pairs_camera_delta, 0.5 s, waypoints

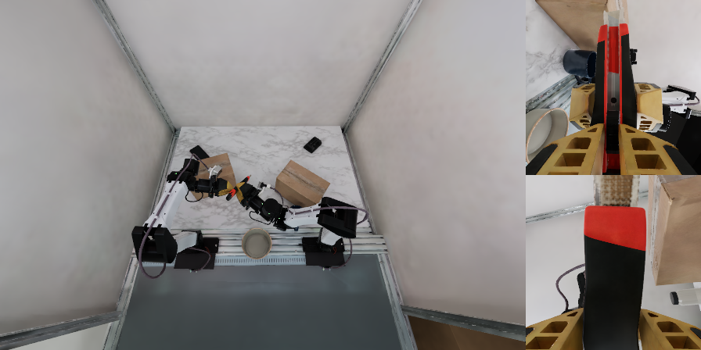R -108 57 828, -77 -60 23, -20 56 81, 37. L -139 59 817, 96 13 25, 28 -52 -81, 9. Camera 984, 1 -49 -87

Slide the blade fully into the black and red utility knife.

R: position x=+16 y=-15 z=+10 rotation rx=-0.4 ry=+1.7 rz=+3.7 grip=-37 | L: position x=-11 y=+5 z=-18 rotation rx=+0.0 ry=-0.3 rz=-0.9 grip=-9
